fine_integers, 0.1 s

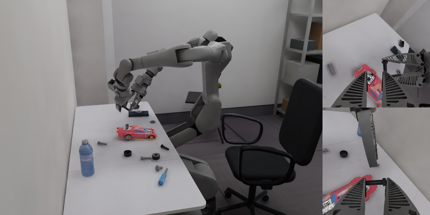R 525 42 199, 60 36 -71, 76 -53 38, 56. L 548 103 219, 6 -67 -74, -67 -58 47, 41. Camera 485 1786 829, -10 -93 -34, -99 10 0
52526,4195,19929,24636,15262,11903,5560,54793,10261,21917,22940,-8570,4032,4096

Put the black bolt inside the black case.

52530,4199,19927,24657,15269,11899,4666,57106,14486,20973,23389,-9640,4917,4226
